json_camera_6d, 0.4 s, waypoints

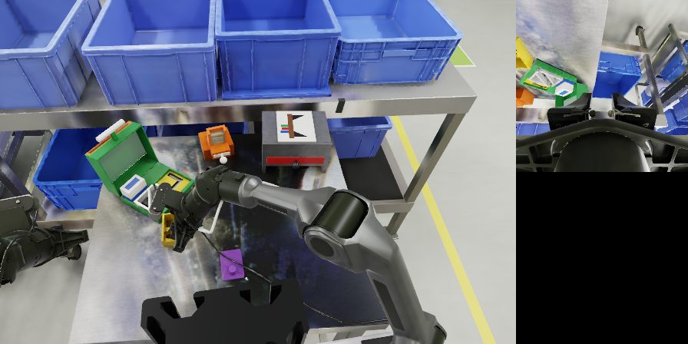R -189 134 806, -50 52 69, -12 75 -65, 19. L -389 129 653, -17 3 98, -97 19 -17, 27. Camera 739, 0 -66 -76
{"right": {"position": [-0.189, 0.134, 0.806], "rotation": [0.857, 0.407, 0.316, -0.120, 0.754, -0.646], "gripper": 0.019}, "left": {"position": [-0.389, 0.129, 0.653], "rotation": [0.195, 0.981, 0.000, -0.966, 0.192, -0.173], "gripper": 0.027}}

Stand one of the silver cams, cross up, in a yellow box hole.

{"right": {"position": [-0.190, 0.134, 0.806], "rotation": [0.860, 0.399, 0.320, -0.110, 0.755, -0.646], "gripper": 0.034}, "left": {"position": [-0.389, 0.129, 0.653], "rotation": [0.189, 0.982, 0.001, -0.967, 0.186, -0.174], "gripper": 0.028}}
